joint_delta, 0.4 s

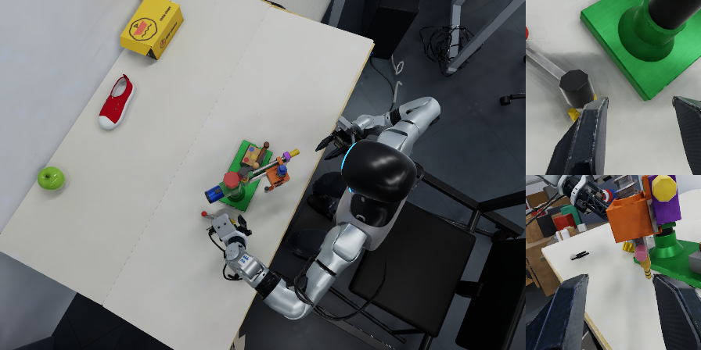R joints 20 -68 31 -22 61 -40 44, 146 -99 122, 44 89 11, 87 -39 -30, 35. L joints -24 80 -9 -6 -70 53 -30, 288 206 91, 43 -55 -71, -54 -79 28, 37. Camera 156 274 1159, 11 -21 -97, -88 -47 0

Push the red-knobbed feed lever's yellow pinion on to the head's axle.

R531524477546467406540501 L280489325697658567297501
